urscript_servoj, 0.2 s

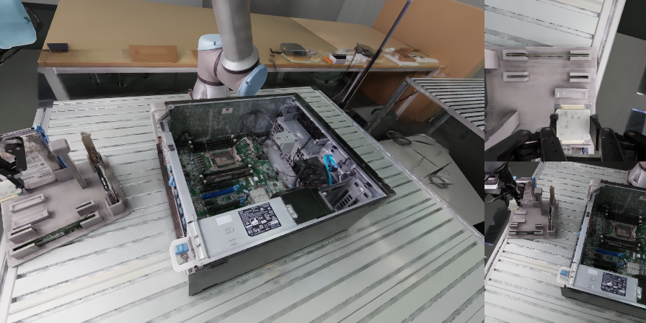R joints 23 -64 92 -118 -90 -262, 369 -525 108, -1 1 -100, 26 -97 -1, 40. Camera 727 -264 500, -57 38 -73, 39 91 18
servoj([0.4040, -1.1251, 1.6096, -2.0577, -1.5740, -4.5671])
rq_move(142)

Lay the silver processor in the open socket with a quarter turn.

servoj([0.4021, -1.1575, 1.5805, -2.0029, -1.5740, -4.5688])
rq_move(254)
